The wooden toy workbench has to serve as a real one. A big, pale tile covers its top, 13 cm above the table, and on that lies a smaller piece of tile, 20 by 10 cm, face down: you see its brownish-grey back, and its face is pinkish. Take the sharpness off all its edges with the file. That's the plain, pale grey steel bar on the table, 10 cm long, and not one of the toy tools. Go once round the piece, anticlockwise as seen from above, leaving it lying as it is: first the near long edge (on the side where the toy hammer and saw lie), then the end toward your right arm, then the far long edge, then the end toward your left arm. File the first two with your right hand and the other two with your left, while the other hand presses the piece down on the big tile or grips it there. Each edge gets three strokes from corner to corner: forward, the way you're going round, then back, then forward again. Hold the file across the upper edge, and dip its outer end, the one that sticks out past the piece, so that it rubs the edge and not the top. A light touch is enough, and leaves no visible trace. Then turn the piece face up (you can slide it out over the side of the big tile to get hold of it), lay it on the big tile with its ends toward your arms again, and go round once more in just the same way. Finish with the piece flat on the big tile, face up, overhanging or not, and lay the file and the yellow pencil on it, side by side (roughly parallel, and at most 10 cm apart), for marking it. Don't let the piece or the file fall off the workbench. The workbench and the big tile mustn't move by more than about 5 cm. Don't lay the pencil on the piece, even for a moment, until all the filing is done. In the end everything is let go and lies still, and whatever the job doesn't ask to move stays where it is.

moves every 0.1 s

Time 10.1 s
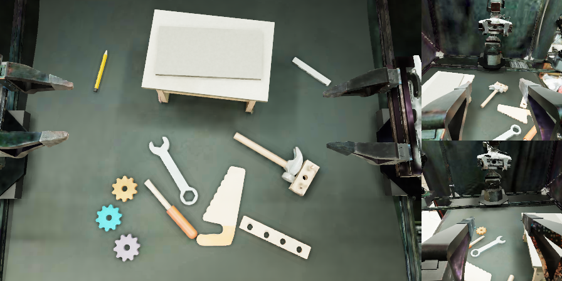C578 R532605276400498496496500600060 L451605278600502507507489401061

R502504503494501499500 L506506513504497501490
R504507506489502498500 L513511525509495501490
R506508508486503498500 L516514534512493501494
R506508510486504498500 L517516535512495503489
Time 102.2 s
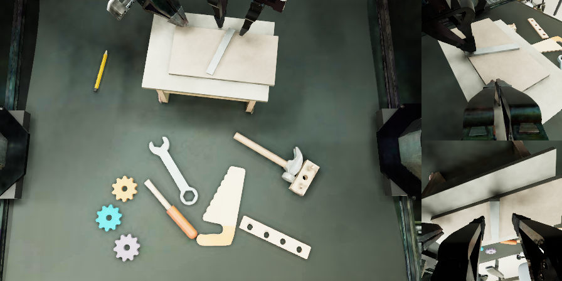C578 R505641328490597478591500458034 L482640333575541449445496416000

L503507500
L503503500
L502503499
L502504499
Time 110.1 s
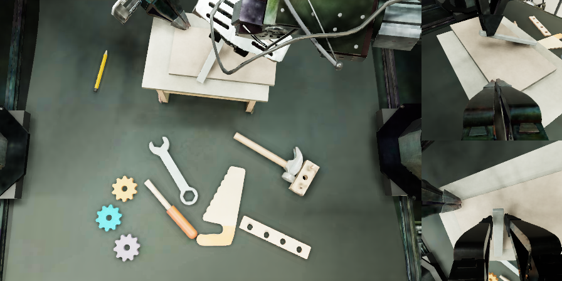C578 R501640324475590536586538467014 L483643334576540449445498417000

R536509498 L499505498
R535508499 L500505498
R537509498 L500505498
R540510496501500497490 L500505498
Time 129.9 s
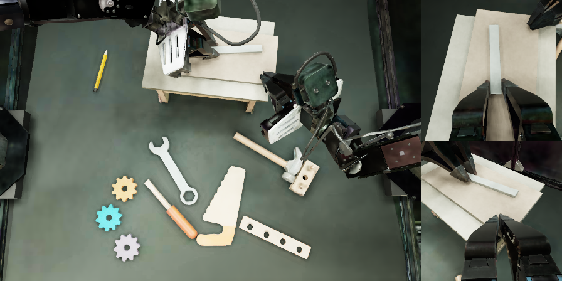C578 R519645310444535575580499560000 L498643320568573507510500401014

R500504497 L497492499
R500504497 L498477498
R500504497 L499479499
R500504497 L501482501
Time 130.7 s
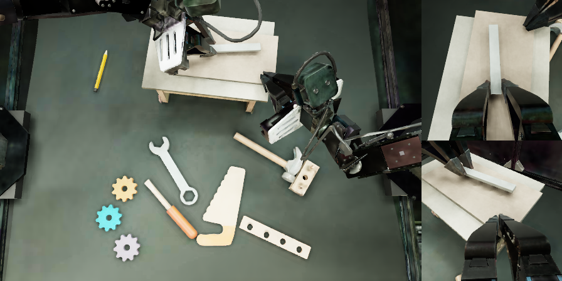C578 R519645310444535575580499560000 L497639319566575506510499400014

R500504497 L502492501
R500504497 L501494501
R500504497 L501498500
R500504497
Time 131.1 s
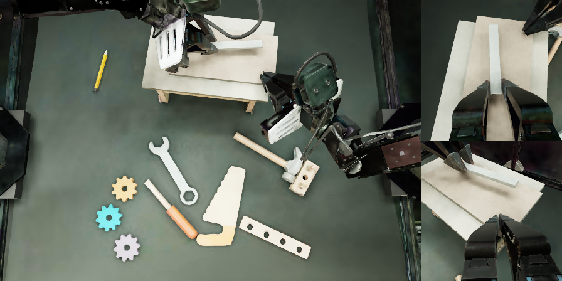C578 R519645310444535575580499560000 L497637319567574507510500401014

R500504497
R500504497
R500504497
R500504497
R500504497 L504496499496493502490
R500504497 L509490497492486503490
R500504497 L512489495491483504490
R500504497 L514493492491485504490
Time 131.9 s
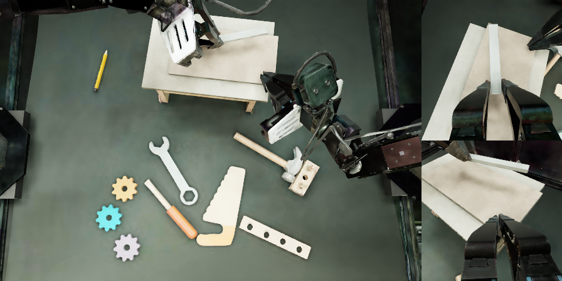C578 R519645310444535575580499560000 L500632320564576511530489405014

R500504497 L514498493491485505490
R500504497 L514500493490484505490
R500504497 L514500494491484505490
R500504497 L514499494491484505490
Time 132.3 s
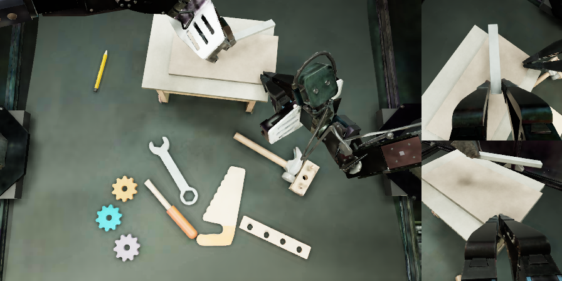C578 R519645310444535575580499560000 L506629318558580515551478417014

R500504497 L514500494491484505490
R500504497 L514500493490484505490
R500504497 L514501493490484506490
R500504497 L513500494490484506490
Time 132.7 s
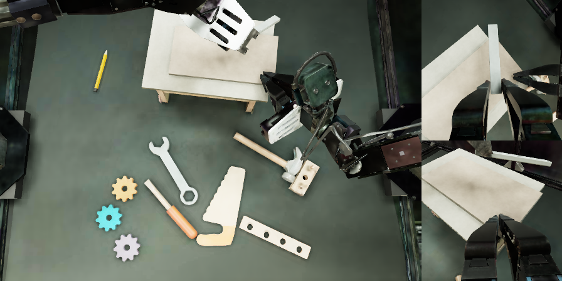C578 R519645310444535575580499560000 L511627317551585516570470435014

R500504497 L513500494490483505490
R500504497 L513501494491483505490
R500504497 L513501493491484505490
R500504497 L514502493490484505490
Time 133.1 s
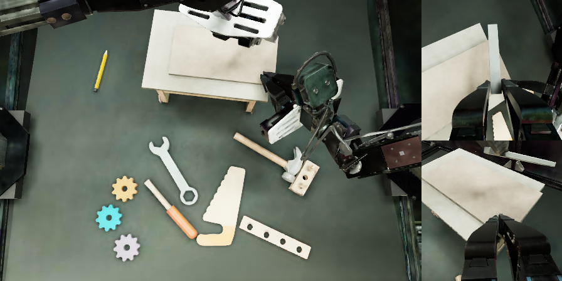C578 R519645310444535575580499560000 L516625316543589515584466458014

R500504497 L512513494491486505490
R500504497 L511522495493487504490
R500504497 L506533494497495505490
R500504497 L503537492501502505490
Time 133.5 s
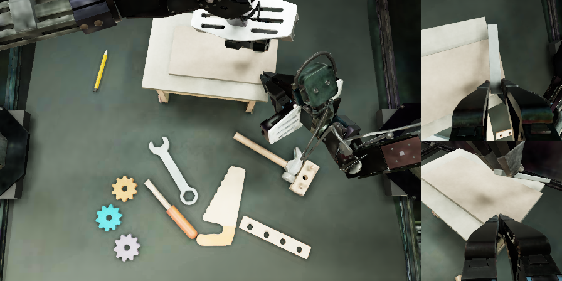C578 R519645310444535575580499560000 L520630316538591513590466472014

R500504497 L493528494501504504490
R500504497 L483518497501503503490
R500504497 L471510499500502503490
R500504497 L463507501500501503490
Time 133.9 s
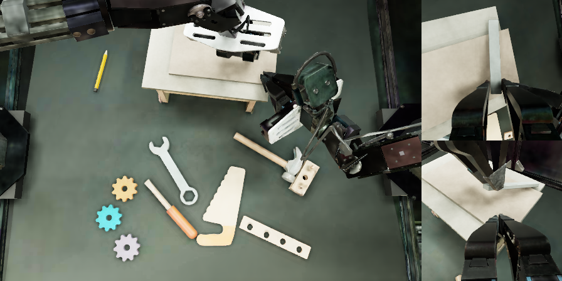C578 R519645310444535575580499560000 L515635314537592512590468470014

R500504497 L458506503
R500503497 L456506504
R500504497 L462505503500502502490
R500504497 L461505504
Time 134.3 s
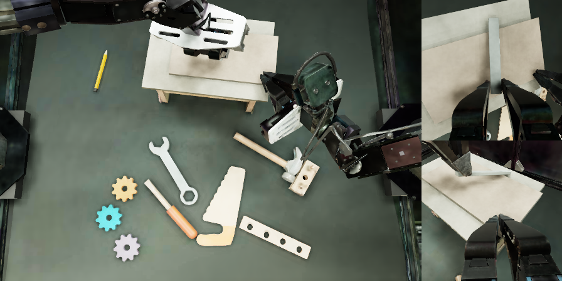C578 R519645310444535575580499560000 L502635315536592512590469470014

R500504497 L458505503
R500504497 L457506504499501501490
R500504497 L457507504
R500504497 L456508505
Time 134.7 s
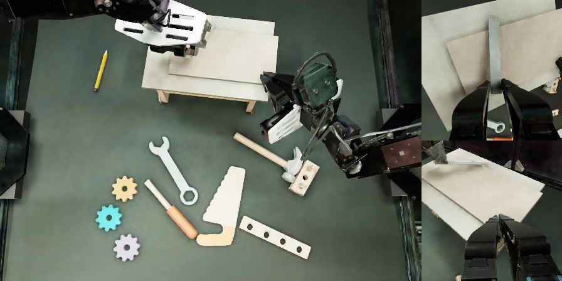C578 R519645310444535575580499560000 L488635316537592511590468470014

R500504497 L462508504
R500504497 L464509503499501503490
R500504497 L463510503499501503490
R500504497 L466510503
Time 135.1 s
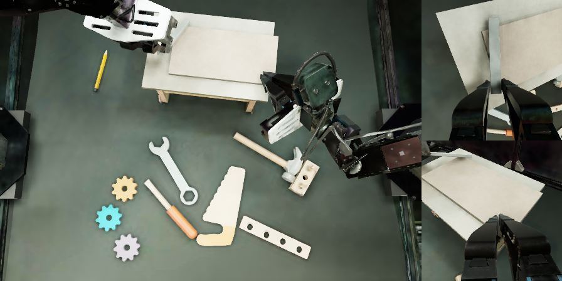C578 R519645310444535575580499560000 L476635318537592510590468470014

R500504497 L470511502
R500504497 L489510499499501503490
R500503497 L505509497499502503490
R500504497 L521508494499502503490
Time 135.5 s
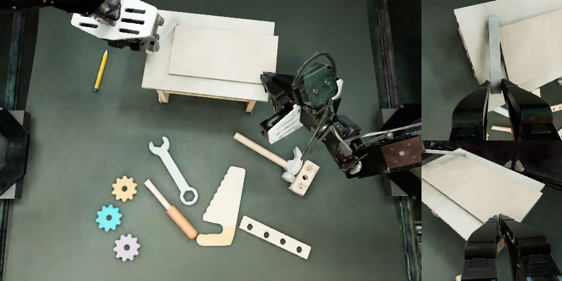C578 R519645310444535575580499560000 L473636318536593510590468471014

R500504497 L531507492499502502490
R500504497 L538507491499502502490
R500504497 L541507490499503503490
R500504497 L535506492499502503490
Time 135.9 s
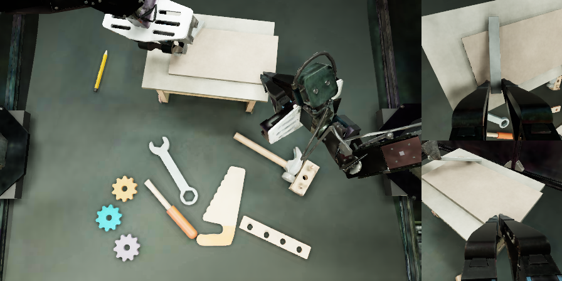C578 R519645310444535575580499560000 L486635317536593508590468471014

R500504497 L535507492499502503490
R500504497 L538506492499502502490
R500504497 L539506492499502502490
R500504497 L540506491499502502490
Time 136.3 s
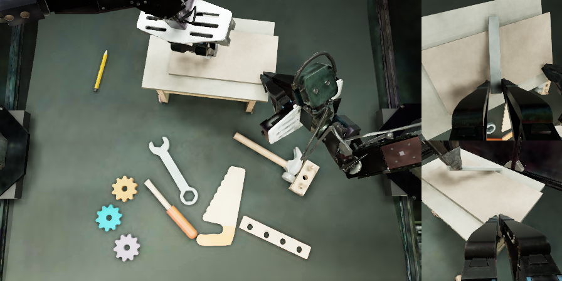C578 R519645310444535575580499560000 L500635316536593507590468471014

R500504497 L541505491500502503490
R500504497 L536505492500502503490
R500504497 L534505492500502502490
R500504497 L534505493
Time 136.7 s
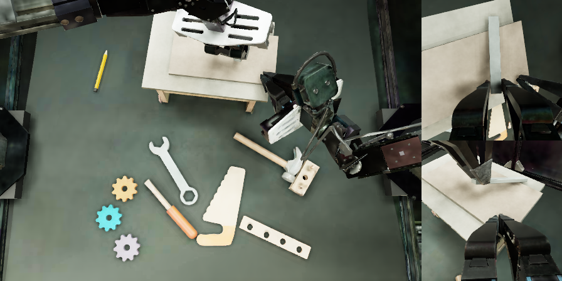C578 R519645310444535575580499560000 L513635315535594506590468470014

R500504497 L531505493500502502490
R500504497 L527505493
R500503497 L507504496
R500504497 L490505498500501502490
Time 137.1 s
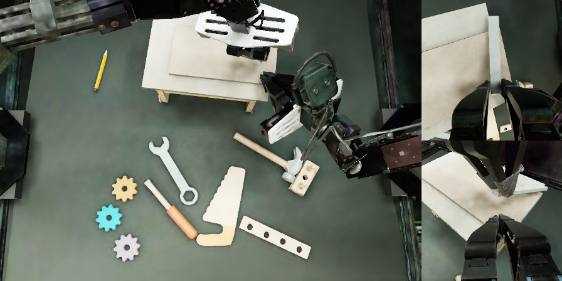C578 R519645310444535575580499560000 L520635314534594505590469470014

R500504497 L478504498500496505490
R500504497 L471503498501491509490
R500504497 L463503500501488512490
R500504497 L458502499501489513490
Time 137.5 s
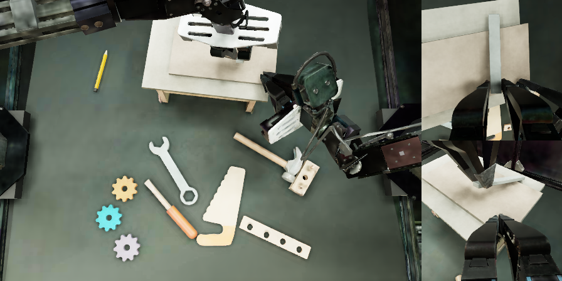C578 R519645310444535575580499560000 L511636314525597508596477481014

R500504497 L470501498501493509490
R500504497 L468502499501494508490
R500504497 L462502500501492509490
R500504497 L465501500501493508490
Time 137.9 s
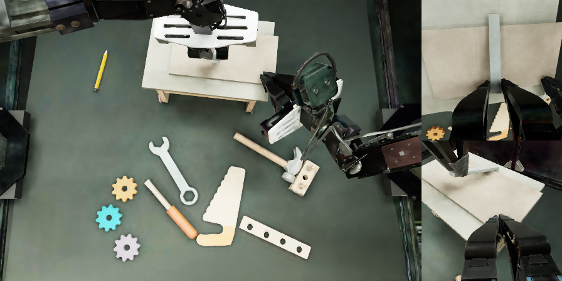C578 R519645310444535575580499560000 L501635314515598510599486492014

R500504497 L463502502501491509490
R500504497 L459503504501489511490
R500504497 L459503505501487513490
R500504497 L464503506501487513490
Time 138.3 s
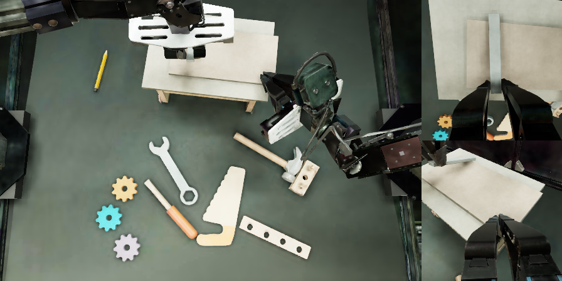C578 R519645310444535575580499560000 L490635315502599511600497506014

R500504497 L472504506501487513490
R500504497 L478505506501487513490
R500504497 L490489507500483507490
R500504497 L501476507500481500490
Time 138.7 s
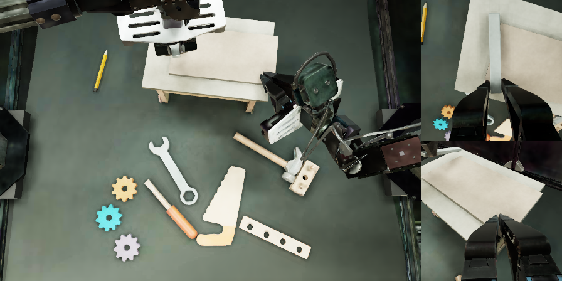C578 R519645310444535575580499560000 L485632317491599510597506525014

R500504497 L507478507500479496490
R500504497 L509488507500479496490
R500504497 L510498507500479496490
R500504497 L510501507500479496490
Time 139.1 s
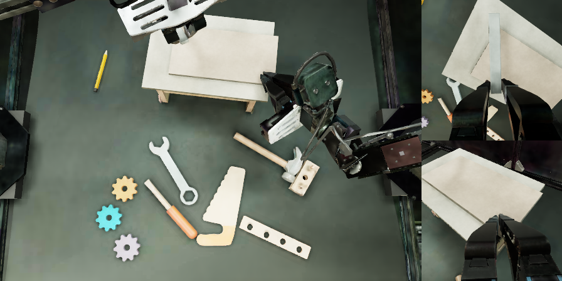C578 R519645310444535575580499560000 L489625320497600509586498550014

R500503497 L509503507500479496490
R500504497 L510503507499479495490
R500504497 L510504507499480495490
R500504497 L510505508500480495490
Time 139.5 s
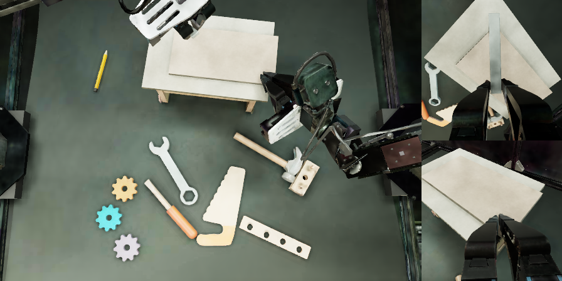C578 R519645310444535575580499560000 L492624322503600509569492572014

R500504497 L510506507500479495490
R500504497 L510507506500480495490
R500504497 L507507505500487498490
R500504497 L504510504500492499490
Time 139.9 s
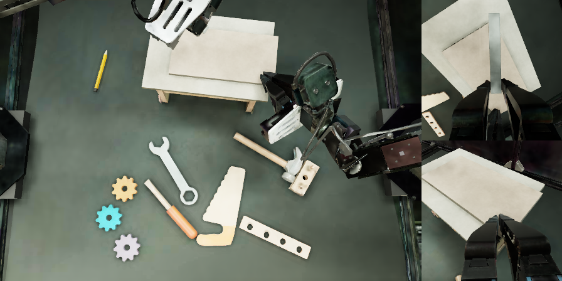C578 R519645310444535575580499560000 L496624324508599510551487585014

R500504497 L502512504500493500490
R500504497 L503514503500492500490
R500504497 L501516504500491500490
R500504497 L501517503500492500490
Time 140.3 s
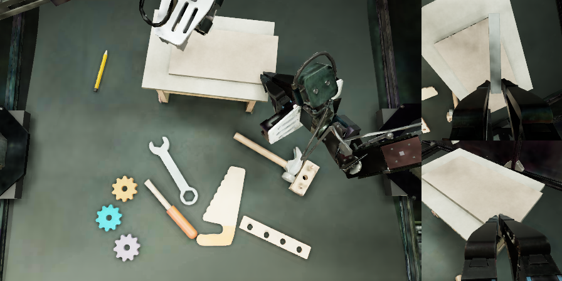C578 R519645310444535575580499560000 L498625326511599511541485590014

R500504497 L499515502500495502490
R500504497 L497513502500498503490
R500504497 L496512501499500504490
R500504497 L496511501499500503490
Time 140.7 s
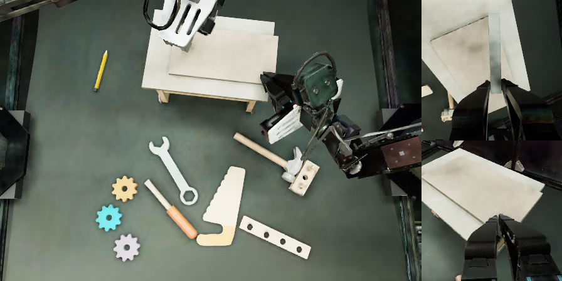C578 R519645310444535575580499560000 L498626326512599512539485591014

R500504497 L496510501499500503490
R500504497 L496509500500500503490
R500504497 L497508500
R500504497 L498506500
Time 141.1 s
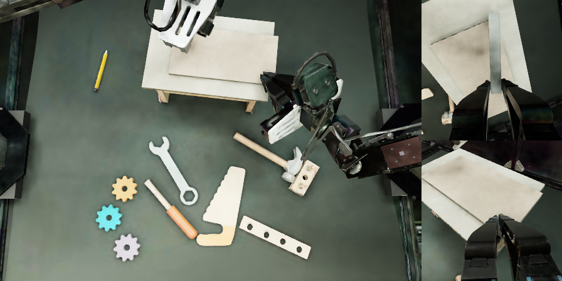C578 R519645310444535575580499560000 L497628326510599512539486591014

R500504497 L499503499
R500504497
R500504497
R500504497
R500504497
R500503497 L502514499497502501490
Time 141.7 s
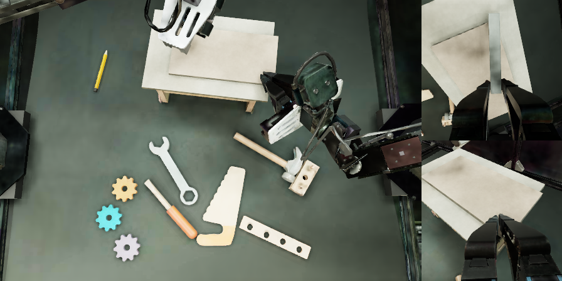C578 R519645310444535575580499560000 L497629326509599511539486591014

R500504497 L504527499495503503490
R500504497 L502522494496503502490
R500504497 L500509489
R500504497 L498501480498501499490
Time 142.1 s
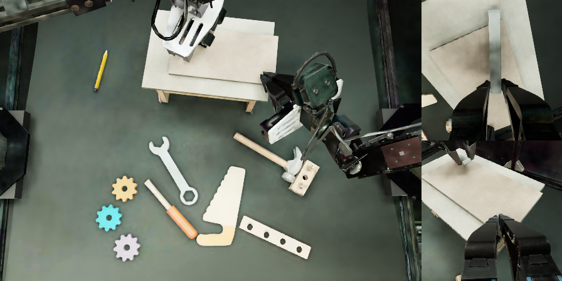C578 R519645310444535575580499560000 L497636325506600508541491591014

R500504497 L498494471498501498490
R500504497 L498491462498501497490
R500504497 L497489458499501496490
R500504497 L496490461499501496490
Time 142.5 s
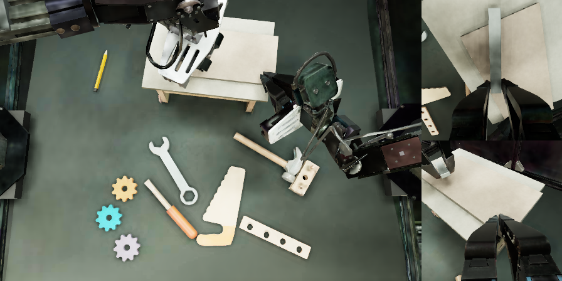C578 R519645310444535575580499560000 L496636313508600506541492591014

R500504497 L496492465499501497490
R500504497 L497493473
R500504497 L498494479
R500504497 L500495493500500497490
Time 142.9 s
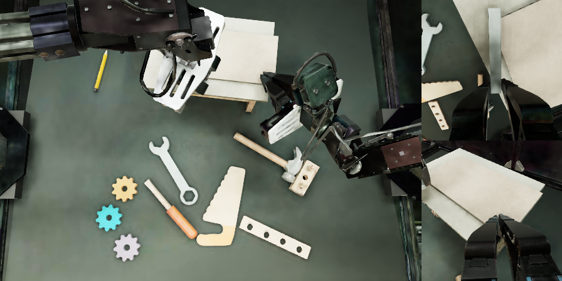C578 R519645310444535575580499560000 L496636304509599505542492590014

R500504497 L501495506500500497490
R500503497 L503495520499500497490
R500504497 L504497530499500497490
R500504497 L506499540499499497490
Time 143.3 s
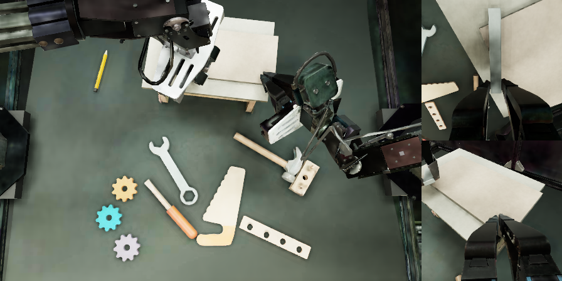C578 R519645310444535575580499560000 L496636310511599504542492590014

R500503497 L508499543499500496490
R500504497 L507498529499500497490
R500504497 L507497526499500497490
R500504497 L508496527499500497490
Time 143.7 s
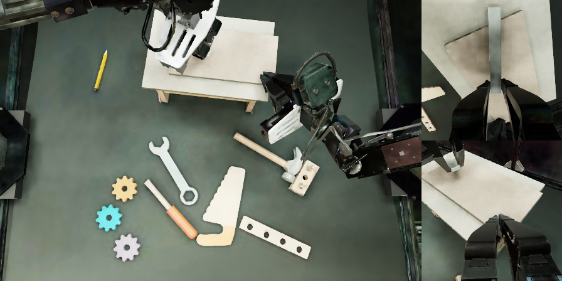C578 R519645310444535575580499560000 L497636321513599503542492590014

R500504497 L508496526499500497490
R500504497 L505496526
R500504497 L503495509
R500503497 L501495493500500497490
